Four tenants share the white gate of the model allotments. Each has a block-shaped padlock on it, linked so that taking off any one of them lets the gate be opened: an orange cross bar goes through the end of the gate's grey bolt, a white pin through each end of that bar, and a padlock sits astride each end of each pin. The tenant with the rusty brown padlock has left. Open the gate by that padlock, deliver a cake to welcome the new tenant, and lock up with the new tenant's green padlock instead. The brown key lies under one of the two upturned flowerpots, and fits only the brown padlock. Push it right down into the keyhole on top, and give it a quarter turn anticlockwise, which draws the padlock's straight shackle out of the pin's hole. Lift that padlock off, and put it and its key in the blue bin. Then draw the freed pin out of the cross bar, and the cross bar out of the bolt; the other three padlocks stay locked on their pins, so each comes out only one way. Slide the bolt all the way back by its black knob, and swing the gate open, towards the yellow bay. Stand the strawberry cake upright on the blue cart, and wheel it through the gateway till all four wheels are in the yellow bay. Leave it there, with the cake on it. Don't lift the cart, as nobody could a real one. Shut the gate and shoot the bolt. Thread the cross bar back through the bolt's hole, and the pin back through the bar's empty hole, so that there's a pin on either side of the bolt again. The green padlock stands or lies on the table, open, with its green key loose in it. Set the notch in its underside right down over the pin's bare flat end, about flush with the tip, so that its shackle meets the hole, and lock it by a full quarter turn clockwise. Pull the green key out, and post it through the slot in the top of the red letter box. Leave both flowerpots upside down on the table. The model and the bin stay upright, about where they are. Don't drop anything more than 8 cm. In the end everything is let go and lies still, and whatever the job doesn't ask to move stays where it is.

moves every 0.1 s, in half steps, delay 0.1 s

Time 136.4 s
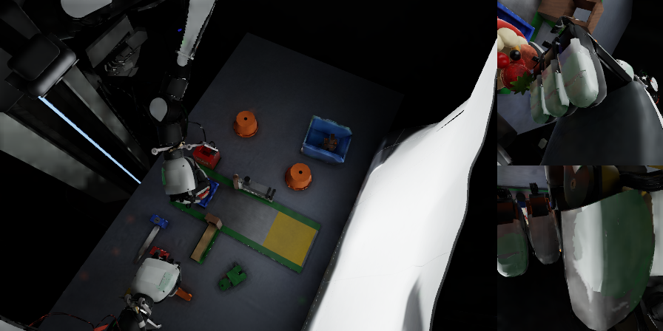C569 R443708249455587522456500410022 L466698310501600500504500400056

L520492496497496491520
L522492497499498491513
L520494498498498493508
L520494498498498493506
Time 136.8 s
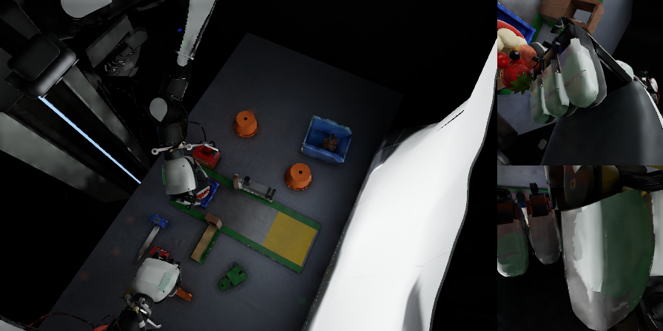C569 R443708249455587522456500410022 L466698311501600500504500400072

L521492498497496491505
L522492497497496491505
L522494497499496491505
L520468498498496493500
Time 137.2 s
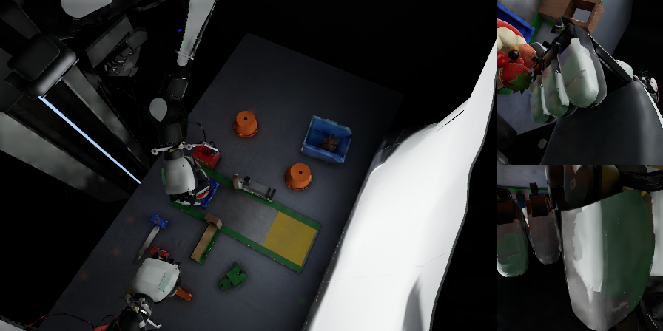C569 R443708249455587522456500410022 L466698310501600500504500400074

L520440498498496493500
L512424502495490494500
L507426511495480496500
L496440520494470498500
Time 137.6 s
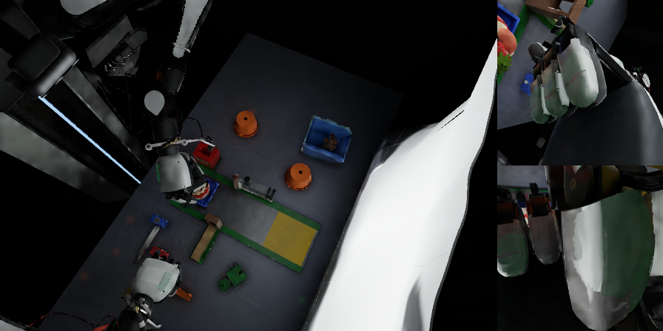C569 R443708249455587522456500410022 L465690310500600500504500400074

L484448524493464502500
L473454527495462503500
L464454526493458502500
L474484515496470501500
